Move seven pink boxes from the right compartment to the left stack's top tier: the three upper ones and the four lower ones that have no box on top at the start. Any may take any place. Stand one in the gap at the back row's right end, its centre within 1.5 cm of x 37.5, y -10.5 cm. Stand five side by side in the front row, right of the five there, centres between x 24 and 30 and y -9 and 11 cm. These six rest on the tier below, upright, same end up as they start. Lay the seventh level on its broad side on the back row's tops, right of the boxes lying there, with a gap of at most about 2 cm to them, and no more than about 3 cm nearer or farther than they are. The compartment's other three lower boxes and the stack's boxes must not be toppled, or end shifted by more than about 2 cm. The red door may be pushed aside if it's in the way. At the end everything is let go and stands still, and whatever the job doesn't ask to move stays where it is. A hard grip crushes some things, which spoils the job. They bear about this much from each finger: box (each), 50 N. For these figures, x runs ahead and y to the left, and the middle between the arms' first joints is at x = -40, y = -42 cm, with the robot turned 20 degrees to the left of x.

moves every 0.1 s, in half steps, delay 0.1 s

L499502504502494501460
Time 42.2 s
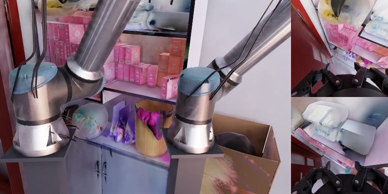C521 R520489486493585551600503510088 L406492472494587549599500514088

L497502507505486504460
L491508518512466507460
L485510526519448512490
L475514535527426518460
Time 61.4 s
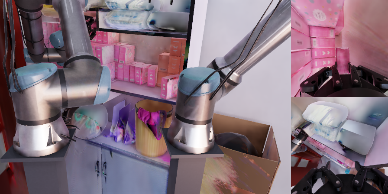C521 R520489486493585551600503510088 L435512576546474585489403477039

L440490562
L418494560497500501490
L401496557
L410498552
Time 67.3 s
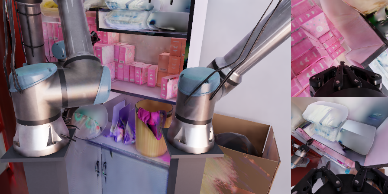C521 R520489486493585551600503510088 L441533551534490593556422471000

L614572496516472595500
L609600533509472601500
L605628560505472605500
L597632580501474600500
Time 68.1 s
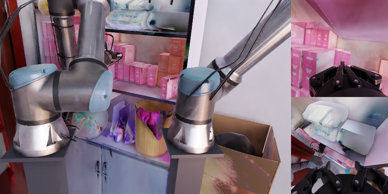C521 R520489486493585551600503510088 L465556560517502599598487483000

L527532571498496521500
L518516557499498513500
L513508544
L508504529
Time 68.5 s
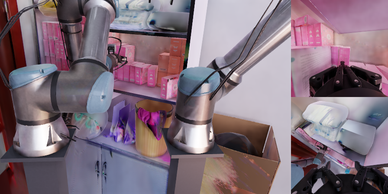C521 R520489486493585551600503510088 L469561570514505599599499486000

L503502519
L503500510
L500500504
hold
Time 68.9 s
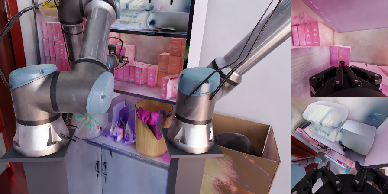C521 R520489486493585551600503510088 L469561572514505599599500486000

hold
hold
hold
L501500503
hold
hold
hold
hold
L501500503
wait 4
L502500501
L507500499
L510500496
L510500496
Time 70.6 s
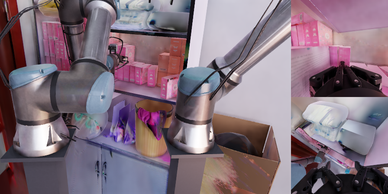C521 R520489486493585551600503510088 L469561572514505599599500486000

L513500494
L513500494
L513500494
L516502493
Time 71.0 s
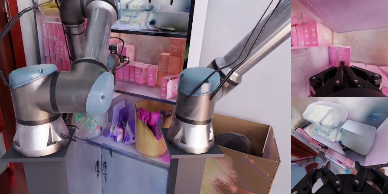C521 R520489486493585551600503510088 L471561572514505599599500486000

L516502493
L516502493
L514502493
L514502493
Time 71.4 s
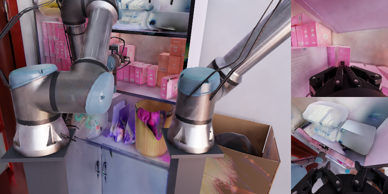C521 R520489486493585551600503510088 L472561571514505599599500486000

L512502492
L512502492
L511500494
L509500493
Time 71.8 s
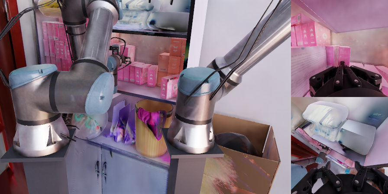C521 R520489486493585551600503510088 L473561571514505599599500486000

L509498495
L509498495
L509498495
L509496495
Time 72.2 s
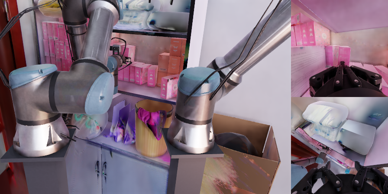C521 R520489486493585551600503510088 L474561570514505599599500486000

L509496495
L509496495
L508496497
L506496496
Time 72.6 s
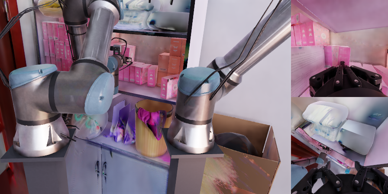C521 R520489486493585551600503510088 L475561570514505599599500486000

L503496497
L503496499
L503496499
L500500500
hold
L499500497
L497498497
L499500497
L499500497
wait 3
L498500495
L497498492
